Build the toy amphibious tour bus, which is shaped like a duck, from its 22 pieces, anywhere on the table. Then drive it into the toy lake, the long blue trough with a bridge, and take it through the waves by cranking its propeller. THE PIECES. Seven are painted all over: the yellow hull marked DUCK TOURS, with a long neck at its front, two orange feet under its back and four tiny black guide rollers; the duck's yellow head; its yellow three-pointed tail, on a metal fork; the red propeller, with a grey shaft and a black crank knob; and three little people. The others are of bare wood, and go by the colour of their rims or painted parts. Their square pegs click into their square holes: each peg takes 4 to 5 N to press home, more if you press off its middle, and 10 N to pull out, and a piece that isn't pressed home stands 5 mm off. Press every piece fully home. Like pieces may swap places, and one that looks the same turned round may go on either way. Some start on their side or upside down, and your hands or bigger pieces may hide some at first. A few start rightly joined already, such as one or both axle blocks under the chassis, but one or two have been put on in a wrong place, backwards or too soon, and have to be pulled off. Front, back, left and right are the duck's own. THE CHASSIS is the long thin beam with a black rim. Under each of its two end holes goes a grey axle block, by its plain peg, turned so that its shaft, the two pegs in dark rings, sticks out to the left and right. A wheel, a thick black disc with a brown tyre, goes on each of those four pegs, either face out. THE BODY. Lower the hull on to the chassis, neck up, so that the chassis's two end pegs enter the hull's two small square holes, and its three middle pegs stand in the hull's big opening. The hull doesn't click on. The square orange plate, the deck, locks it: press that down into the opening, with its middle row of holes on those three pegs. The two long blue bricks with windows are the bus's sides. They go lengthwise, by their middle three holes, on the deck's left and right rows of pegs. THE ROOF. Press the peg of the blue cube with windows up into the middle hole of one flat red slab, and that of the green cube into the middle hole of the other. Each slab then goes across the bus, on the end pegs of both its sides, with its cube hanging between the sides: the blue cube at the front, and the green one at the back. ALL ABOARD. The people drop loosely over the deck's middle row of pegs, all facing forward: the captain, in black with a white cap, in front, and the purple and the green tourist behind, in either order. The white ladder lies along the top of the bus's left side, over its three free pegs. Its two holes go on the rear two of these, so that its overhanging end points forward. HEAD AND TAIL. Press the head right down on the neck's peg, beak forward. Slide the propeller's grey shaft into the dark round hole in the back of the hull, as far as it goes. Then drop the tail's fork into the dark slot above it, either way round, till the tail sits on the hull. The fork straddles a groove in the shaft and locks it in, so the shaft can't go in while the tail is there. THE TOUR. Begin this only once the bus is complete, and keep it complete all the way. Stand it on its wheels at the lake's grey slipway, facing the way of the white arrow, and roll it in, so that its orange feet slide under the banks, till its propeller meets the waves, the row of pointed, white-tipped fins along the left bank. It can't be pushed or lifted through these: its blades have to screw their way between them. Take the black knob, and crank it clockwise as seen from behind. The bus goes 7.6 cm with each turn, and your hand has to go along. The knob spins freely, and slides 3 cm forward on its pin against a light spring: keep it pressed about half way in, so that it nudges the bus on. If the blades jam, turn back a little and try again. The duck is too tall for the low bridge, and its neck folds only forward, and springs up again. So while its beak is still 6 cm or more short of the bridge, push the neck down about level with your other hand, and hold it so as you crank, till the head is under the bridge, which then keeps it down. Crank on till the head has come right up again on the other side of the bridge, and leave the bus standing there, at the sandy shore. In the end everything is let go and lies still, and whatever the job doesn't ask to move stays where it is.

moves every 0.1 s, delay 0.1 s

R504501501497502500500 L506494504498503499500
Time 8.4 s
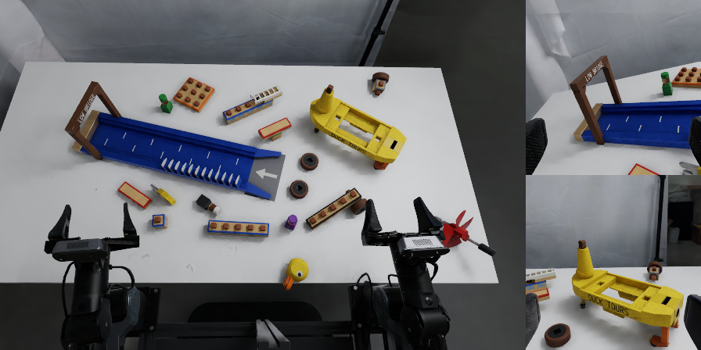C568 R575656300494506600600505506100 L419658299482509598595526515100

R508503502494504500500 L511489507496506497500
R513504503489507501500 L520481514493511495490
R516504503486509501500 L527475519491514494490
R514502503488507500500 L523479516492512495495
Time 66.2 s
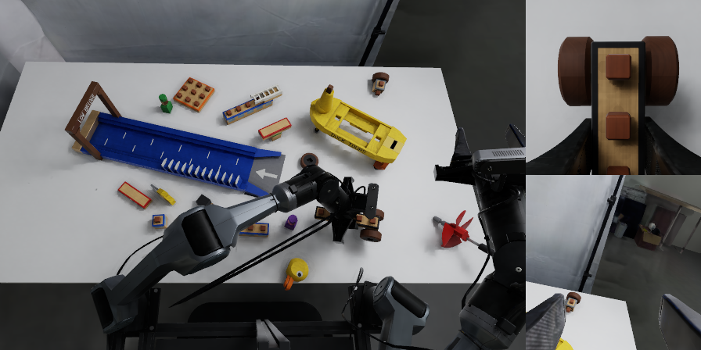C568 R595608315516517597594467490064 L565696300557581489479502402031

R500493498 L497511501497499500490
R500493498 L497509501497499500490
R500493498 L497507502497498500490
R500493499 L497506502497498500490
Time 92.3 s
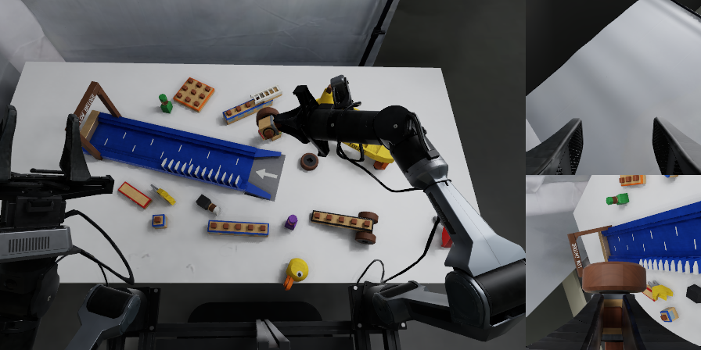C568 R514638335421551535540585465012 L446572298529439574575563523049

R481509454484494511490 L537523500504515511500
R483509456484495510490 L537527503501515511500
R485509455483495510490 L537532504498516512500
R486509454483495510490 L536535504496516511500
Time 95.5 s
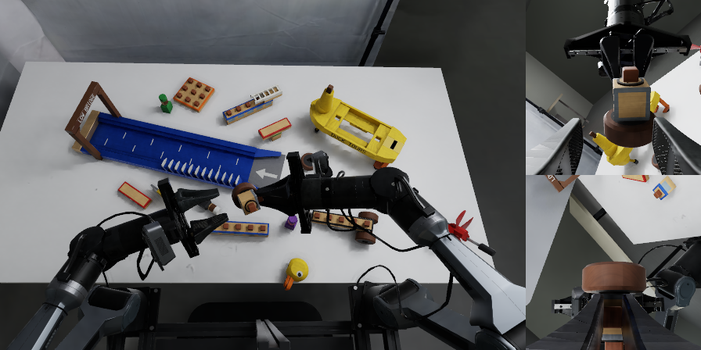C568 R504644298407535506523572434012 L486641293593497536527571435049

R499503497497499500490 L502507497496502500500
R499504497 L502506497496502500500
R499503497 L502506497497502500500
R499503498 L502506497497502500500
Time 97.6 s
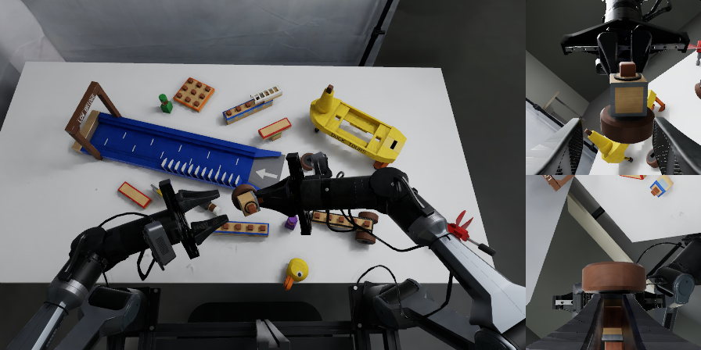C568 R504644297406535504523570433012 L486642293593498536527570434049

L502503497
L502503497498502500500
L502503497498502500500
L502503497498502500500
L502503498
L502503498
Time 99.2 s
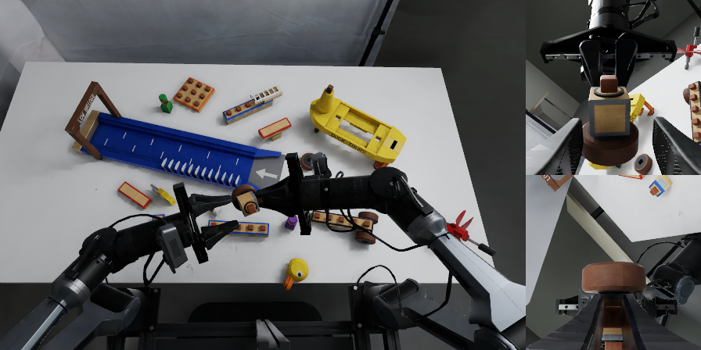C568 R504644297406535504523570432012 L492644291594501533524568431049

L510496511501497500500
L510496510501497500500
L508496509501497500500
L507496509501497500500
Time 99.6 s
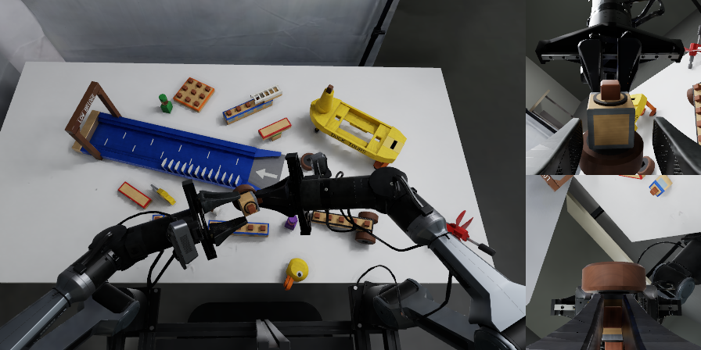C568 R504644297406535504523570432012 L495644293594501534524568431049

L507496509
L507496508
L506496508
L504496508
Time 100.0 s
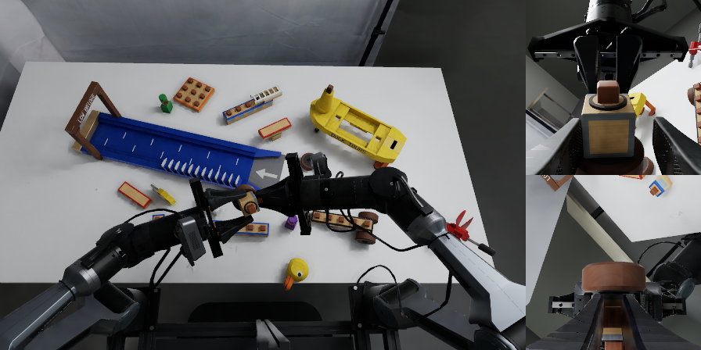C568 R504644297406535504523570432012 L498645294594502535524567430049

L502495507
L501496506
L500496505
L500496505
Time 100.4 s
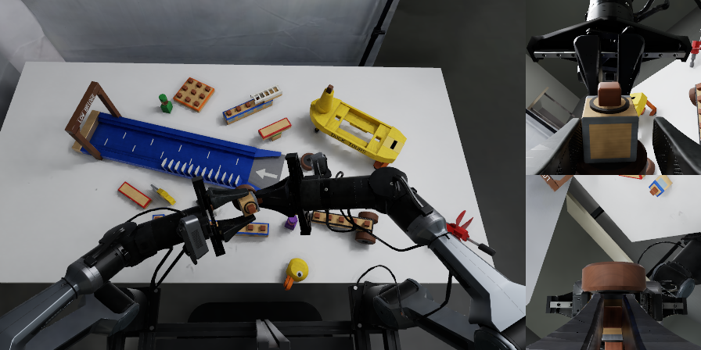C568 R504644297406535504523570432012 L499645295594502535524567430049

L500496505
L500496505
L500496505502498500460
L500496505502498500460
L500498504501499500466
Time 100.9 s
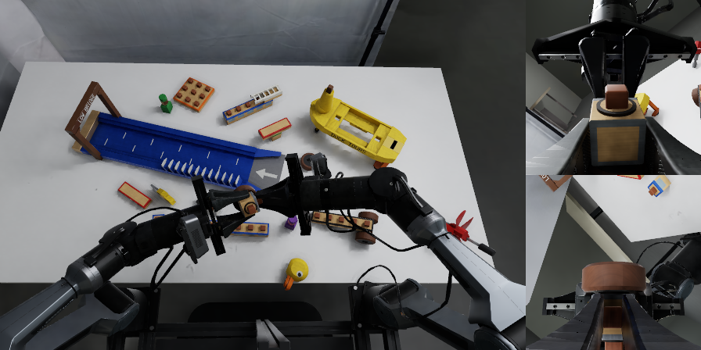C568 R504645297407535504524570432012 L499644295593502536525568431033

L500499503501499500470
L500499503500499500470
L500499502501499500470
L500499502
L500499503
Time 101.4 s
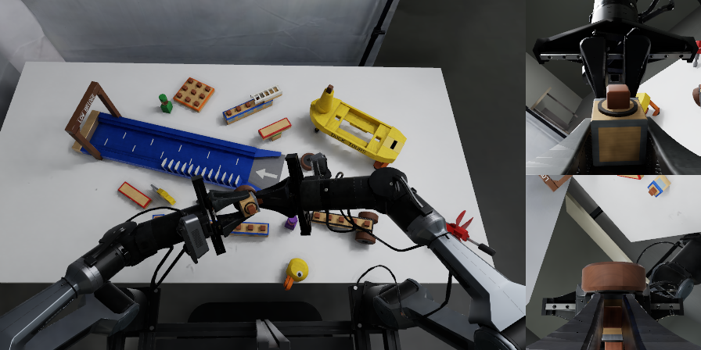C568 R504645297407535504524570432012 L499644295593501536525568431032

R500499500500500500514 L500499502
R500499500500500500513 L500499502
R500499500500500500509 L500499502
L500499502
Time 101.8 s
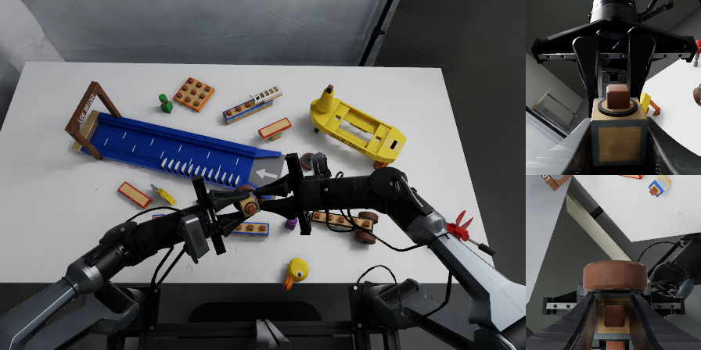C568 R504645297406535504524570433023 L499644295593501536525568431032

L500499502
L500499502
L500499502
L499499502
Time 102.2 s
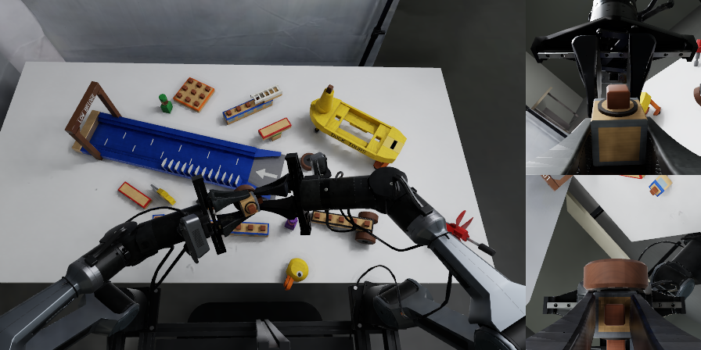C568 R504644297406535504524570433023 L499644296593502536525568431032

hold
hold
L500498501
L499498501
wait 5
R506498500
R513496500
R522493499
R528491499
R527498501502499496500
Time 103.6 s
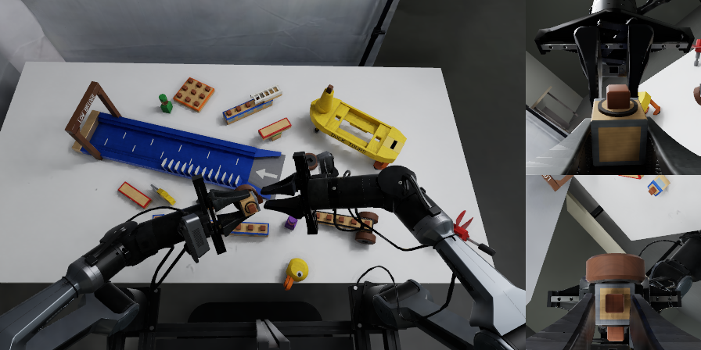C568 R508643297406535504523570432023 L499644296593502536526568431032

R525505504504498492500
R519519509506496487511
R515529514508495483511
R513537519509493480513
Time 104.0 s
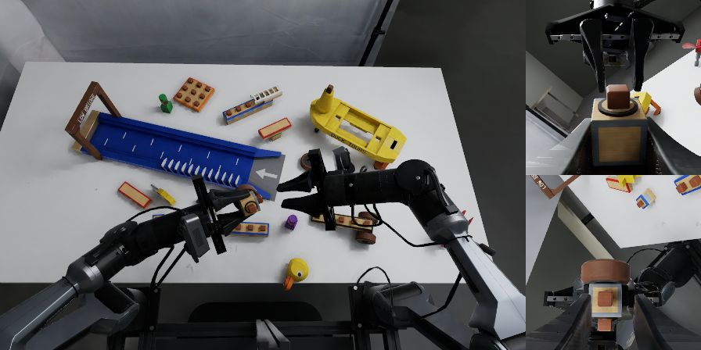C568 R516645299410543502532570436031 L499644296593501536526568431032

R513541523510492478509
R514542526512492478512
R515541527513491478508
R516540528513490479511
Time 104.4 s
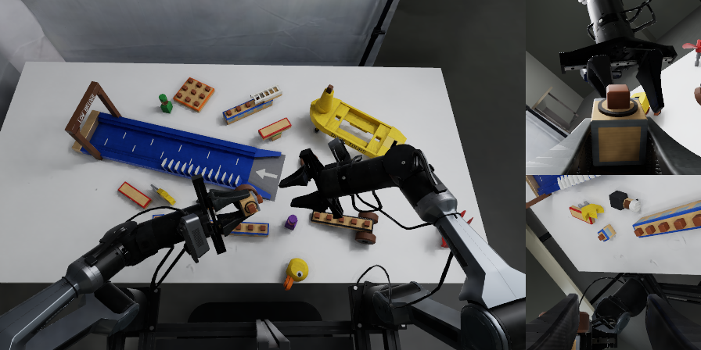C568 R520656305422562499553566447047 L499644296593501536526568431032

R517539528513490479508
R518537529513489480511
R518536529513488480508
R518534530512487480510
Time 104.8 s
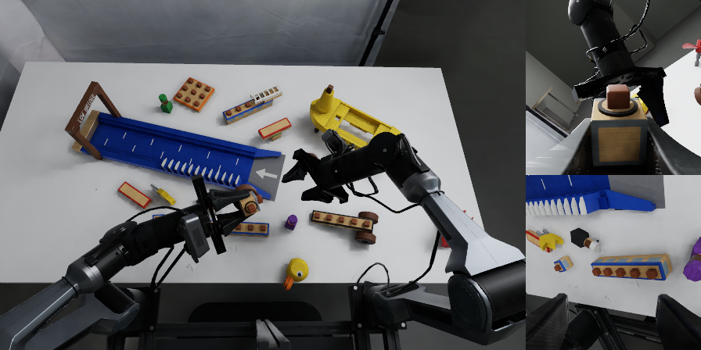C568 R525667313437578499573558463061 L499644296593501536526568431032

R519533530512487481507
R519532530513486481506
R519531530513486481500
R518529531513485482500
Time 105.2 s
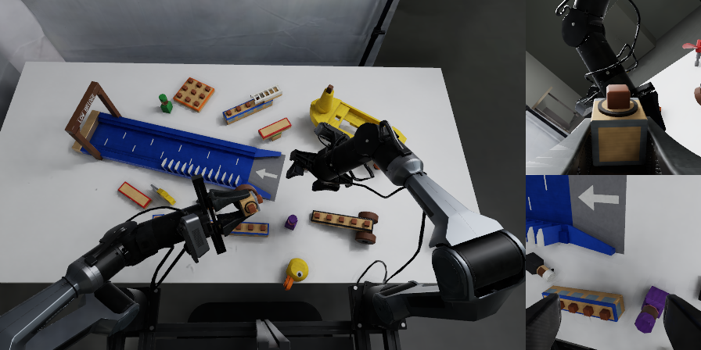C568 R530676320453588499586546479071 L499644296593501536526568431032

R518527532512484482500
R517526533512483483500
R516525533512483483500
R514523532511483484500
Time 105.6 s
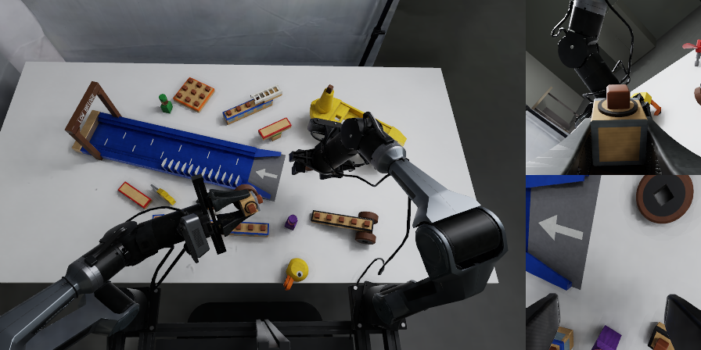C568 R536685331472596503596528501072 L499644296593501536526568431032

R512519529510484486500
R509515524509487488500
R507512521508489491500
R505510518507490492500
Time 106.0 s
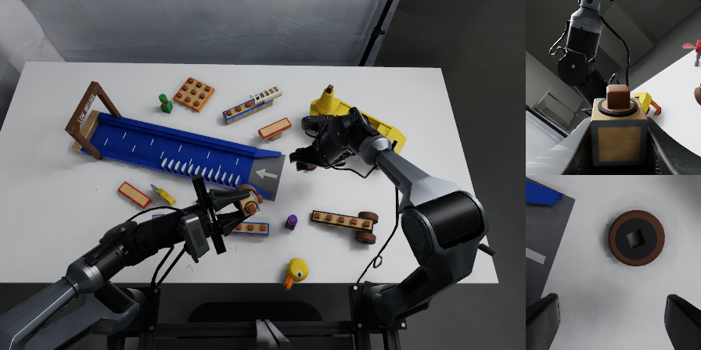C568 R540690338485599508598514517072 L499644296593501536526568431032

R504509516506491494500
R502508515505493495500
R502507513504494496500
R501506513504494496500
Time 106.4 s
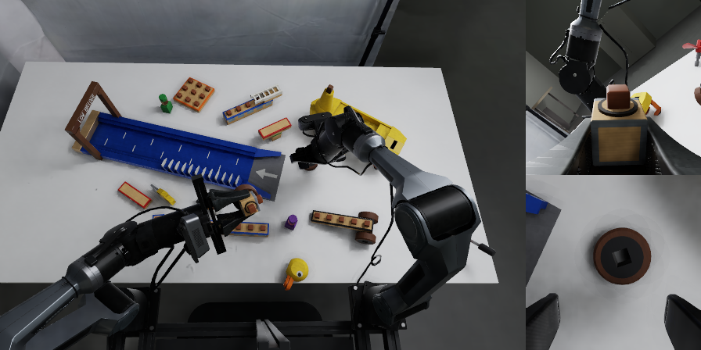C568 R542693342492599511597505526072 L499644296593501536526568431031

R501506512505493496500
R501505512505493496500
R500504510504495497500
R499503507503497498500
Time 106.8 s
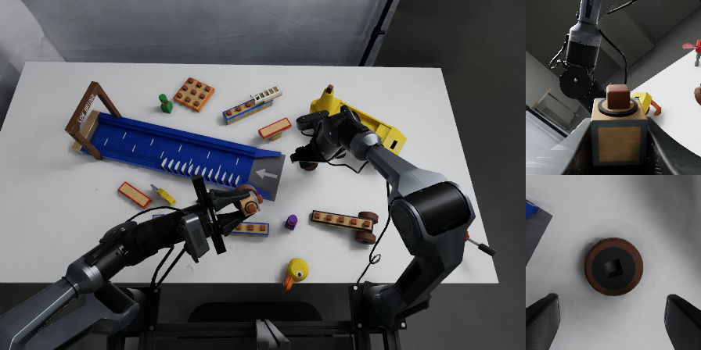C568 R542694344495599513595501531072 L499644296593501536526568431031

R498502506503498499500
R498502505502498500500
R498502505
R498502505
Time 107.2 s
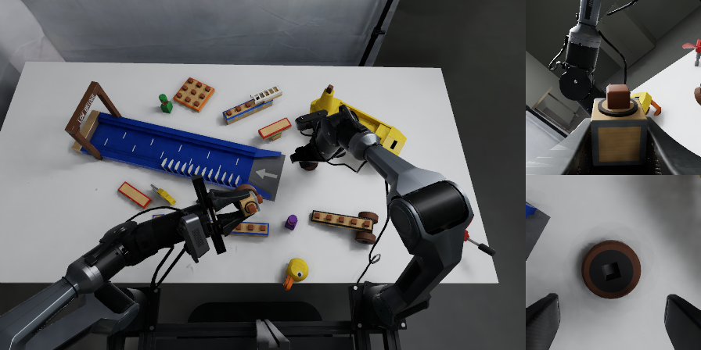C568 R542695345496599513595500532072 L499644296593501536526568431031

R498502504
R499502504
R499502504
R499502504
R498502504
R498502504
R499501504
R499501504
R499501504
R499501504
R499501504
R499501503
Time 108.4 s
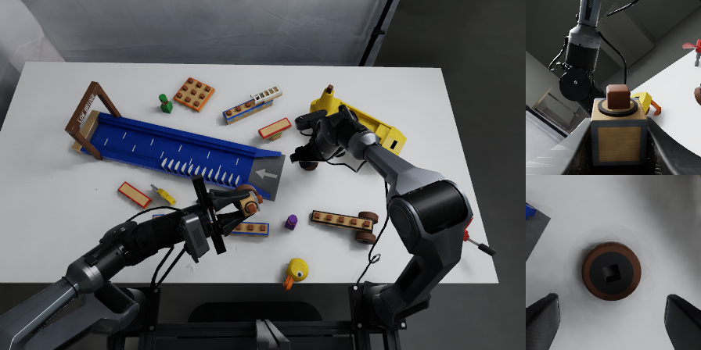C568 R542695345496599513595499533072 L499644296593501536526568431031

R499501503
hold
hold
hold
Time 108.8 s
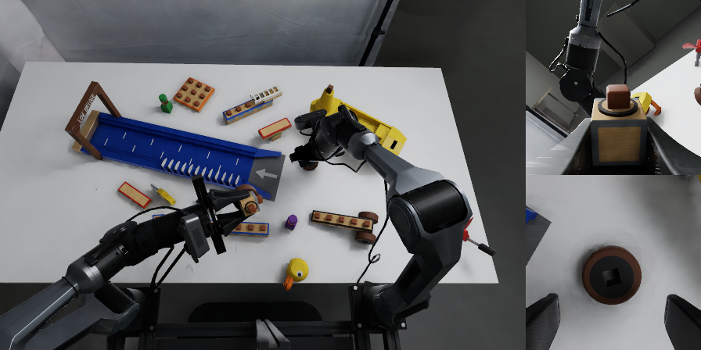C568 R542695346496599514594499533072 L499644296593501536526568431031

hold
R500505501
R499510502
R499517503501501500500
R499523503
R499524502
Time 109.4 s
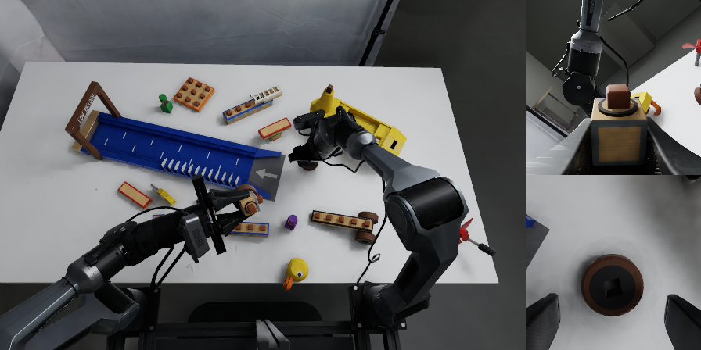C568 R541698347495599516594499533072 L499644296593501536526568431031

R499524501
R500519501
R501515500
R501511499
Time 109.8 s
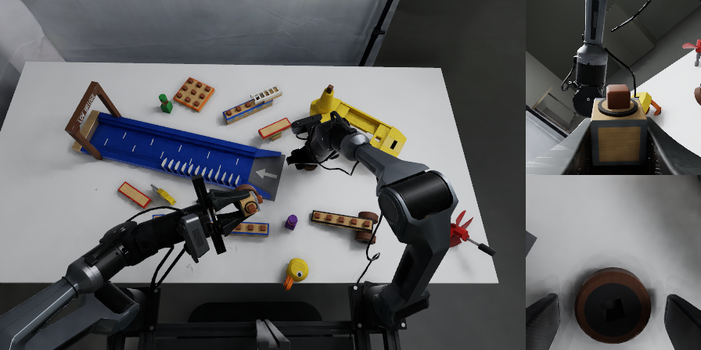C568 R541705349495599516594499533072 L499644296593501536526568431031

R501508498
R502506497
R502504497
R502503497
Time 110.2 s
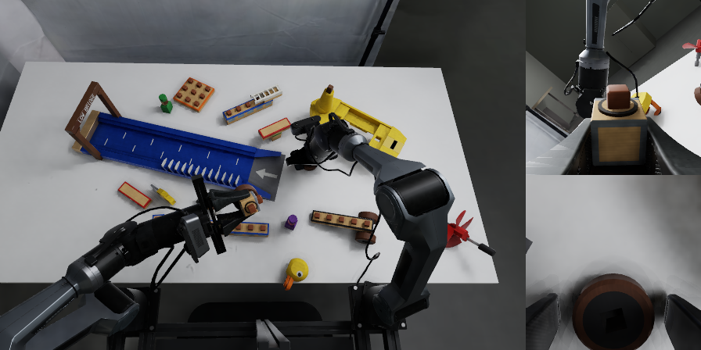C568 R541707349495599516594499533072 L499644296593501536526568431031

R502503497
R502503497
R502502497
R502502497499501500460
R501501498499501500460
R501501498500501500460
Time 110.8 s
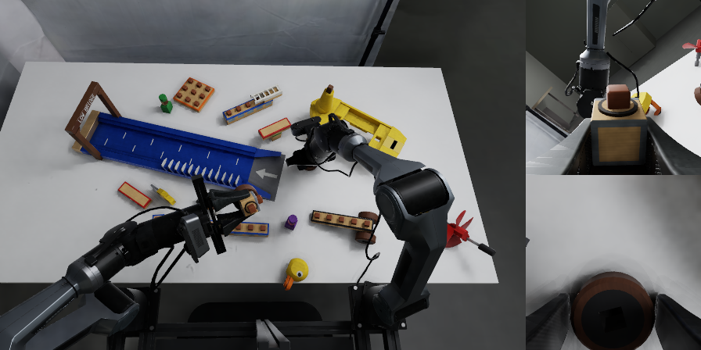C568 R541707349495599516594499533054 L499644296593501536526568431031

R500501498500501500460
R501501498500501500460
R501501498500500500460
R501496498
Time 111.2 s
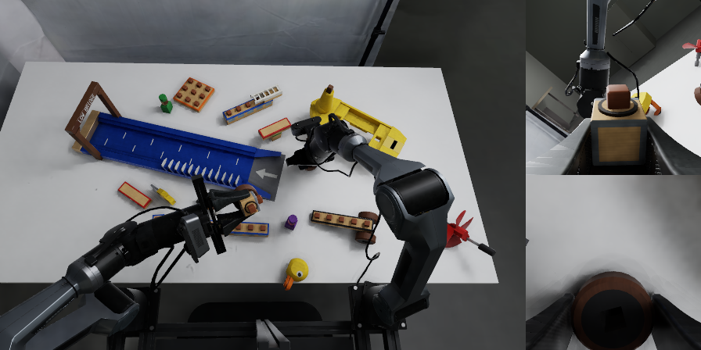C568 R541707349495599516595499532051 L499644296593501536526568431031

R501491498
R501482498
R500473498
R500472498
R500476498
R500485498
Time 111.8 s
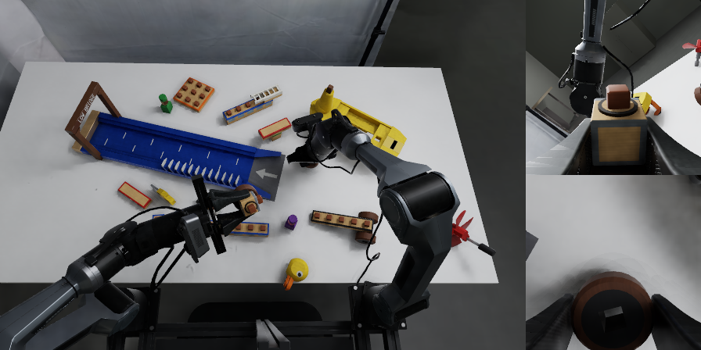C568 R541702349496599516595499532051 L499644296593501536526568431031

R499490498
R499492499
R499492499
R499492499
R499492499
R499492499
R499492499
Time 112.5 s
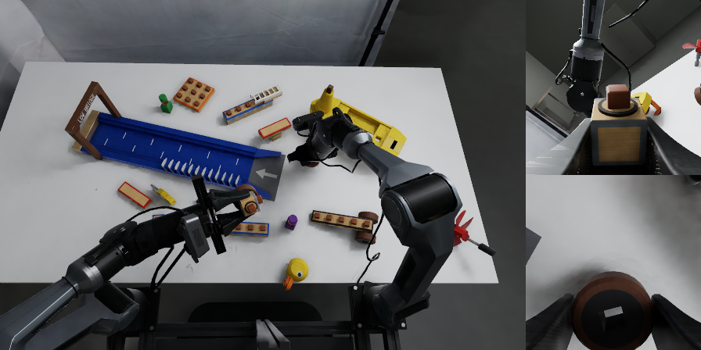C568 R541700348496599516595499532051 L499644296593501536526568432031

R499494499
R499497499
hold
hold
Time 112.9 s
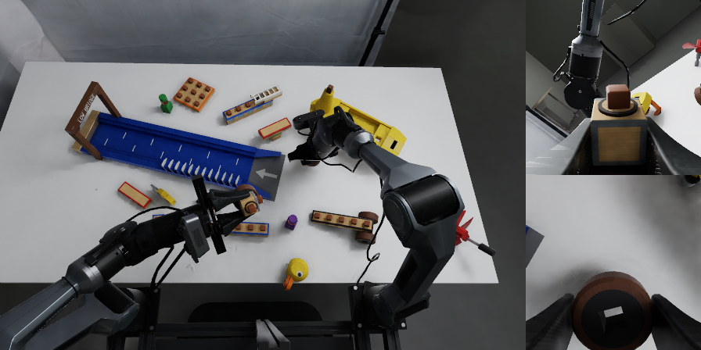C568 R541699348496599516595499532051 L499644296593501536526568432031

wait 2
R498496498500503502490 L499498509501496501490
R498492496500507504490 L498495517503493501490
R497486493499513507490 L495492530504487502490
R497483489498517509490 L492491540505483502490
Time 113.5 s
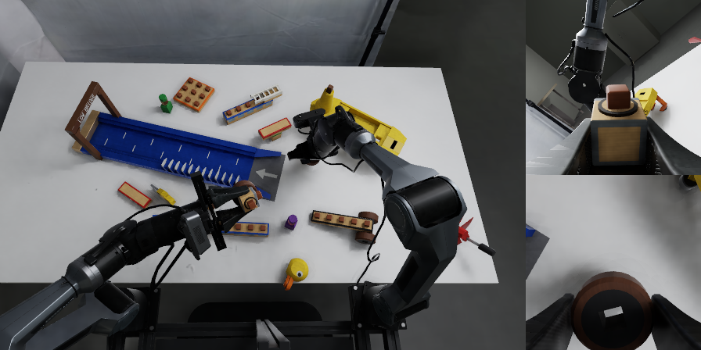C568 R541696348494598517595501530051 L498643299591501540528570434031

R499489490498514507490 L493496533503486502490
R499488489498515507490 L492500534502485504490
R498487488498517508490 L490501538501482505490
R499489490498515508490 L492502532501485505490
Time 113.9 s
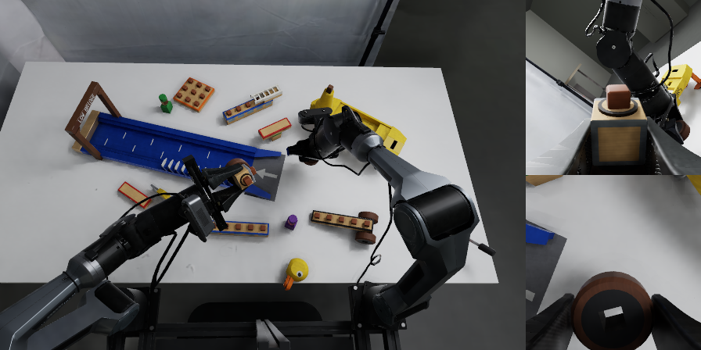C568 R539691345489598518598509515051 L495640310583501556537574444031

R498486489497516509490 L490507533498484508490
R497484487497518510490 L489510535496483510490
R497481484496522512490 L491517534492484514490
R497479484496523513490 L494524529488486516490
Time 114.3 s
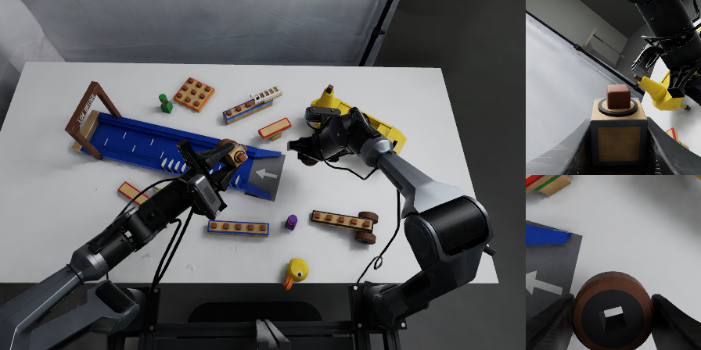C568 R538686342483597519599517502051 L491640320572507569540577450031

R497480483496523514490 L501531517484492516490
R498480483495522514490 L506534508482497517490
R497481483495522514490 L509535500480500516490
R497480483494522514490 L510534495480502517490
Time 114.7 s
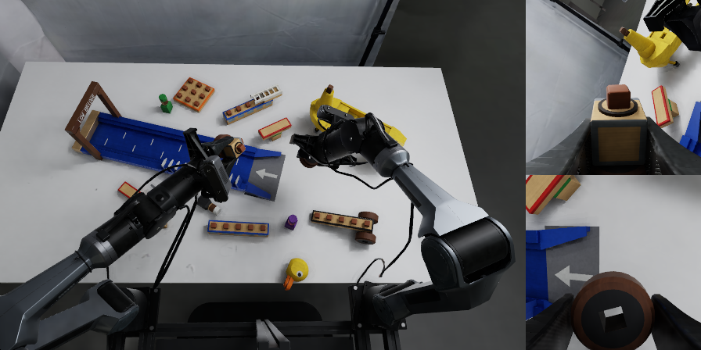C568 R536677336473594522591532476051 L490649328559532574532575442031

R497481483494521515490 L513532487480505515490
R497481482493521515490 L516529480480508514490
R497481482493520515490 L520524474482511511490
R496481482492520515490 L522519470483514508490
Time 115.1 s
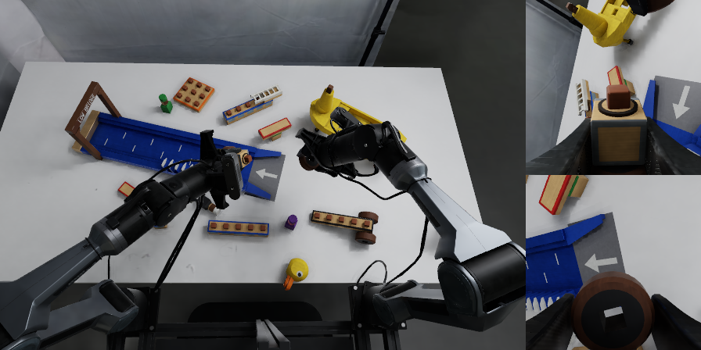C568 R534669330463590525578544455051 L493657324555556562518564425031

R496482481492520516490 L520513474487513504490
R497482481492520516490 L517509478490511502490
R497483480491520516490 L512506486494507501490
R497483481491519516490 L508505492497504501490
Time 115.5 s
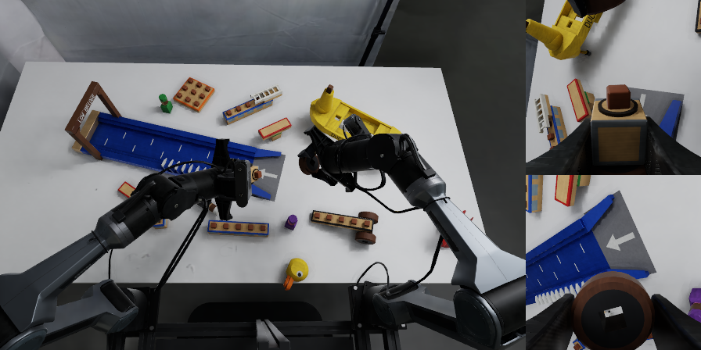C568 R533663325455585527561552440051 L497660317559565547507555416031

R496483480490518517490 L505504495499502501490
R496483480490518517490 L504504496
R496483480489518517490 L504504497
R496483480489517517490 L503504498
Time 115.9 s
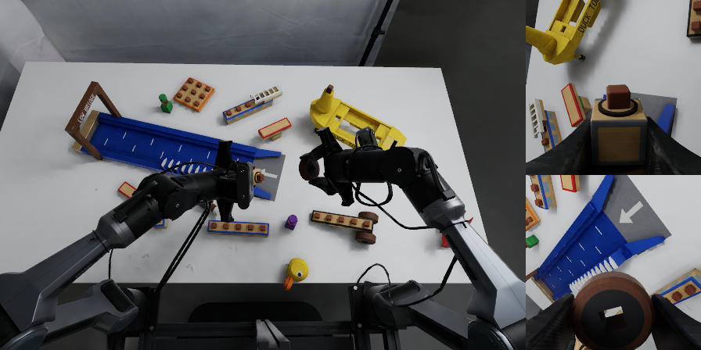C568 R531655317445578531536555424051 L499660316560566545505553415031

R497484479488516518490 L503504498
R497484479488516518490 L503504499
R498491486491511512490 L503504499
R498492487491510511490 L503504499
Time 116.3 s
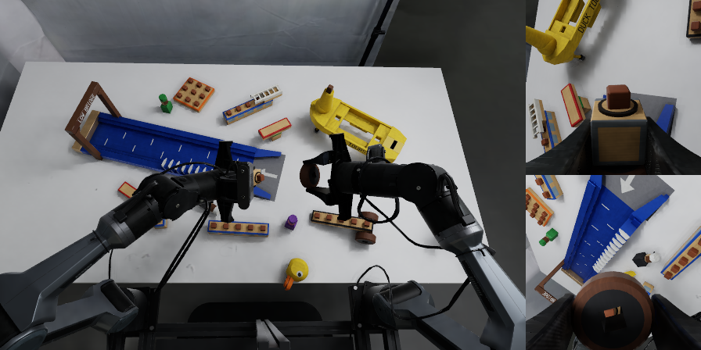C568 R529648310437570533513551415051 L499660315560566545505553415031

R498493488491509511490 L503504499
R498493487491509512490 L503504499
R499497492493507508490 L502503499
R497499494494506507490 L501502499
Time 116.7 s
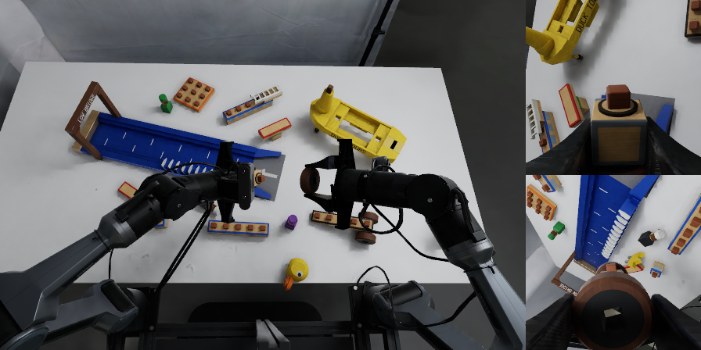C568 R528645306432565534500546411051 L499661315560567544504552415031

R496500495494506506490
R494499495494506507490
R495499497495505506490
R495502501497504504490
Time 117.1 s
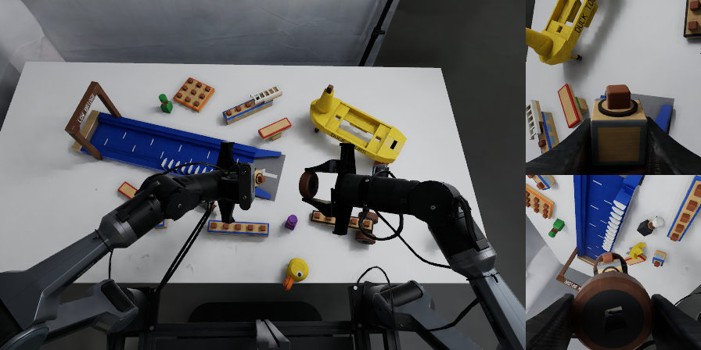C568 R527644303430563534494541409051 L499661315560567544504552415031

R494504504498504503490
R493505505498503503490
R495504505498503502490
R498504505498503501490
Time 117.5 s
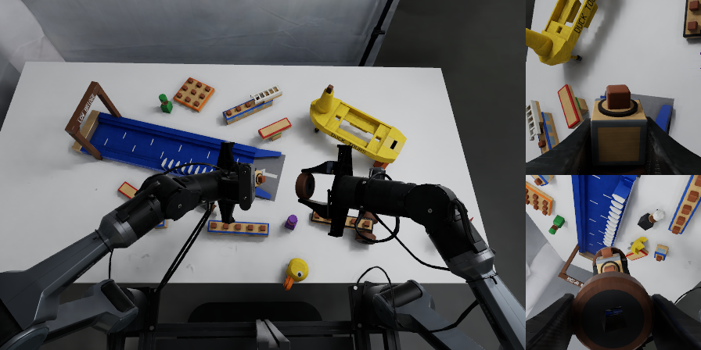C568 R526644303429561534492540409051 L500661315560567544504552415031

R499505505498503501490
R500505505498503501490
R500505505498502500490
R500505505
